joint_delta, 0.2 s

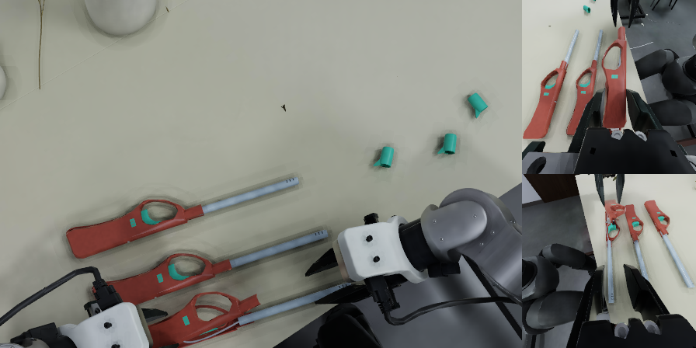R joints 5 -46 -4 -34 21 29 63, 173 -95 51, 19 83 -52, 96 -27 -10, 24. L joints -51 67 -48 -10 -37 13 -63, 220 63 59, -16 -75 -65, -98 18 4, 29. Camera 157 -11 827, 19 -12 -97, -54 -84 0

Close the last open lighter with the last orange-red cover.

R520488516480458496476499 L473504478486548528499488
